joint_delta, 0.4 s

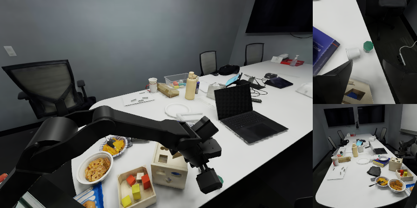R joints -44 140 107 -24 8 12, 407 -425 129, 29 -47 -83, -85 -52 0, 59. Camera 107 -373 567, 77 37 -52, 42 -91 -3

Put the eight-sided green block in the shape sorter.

R486685740477524540494
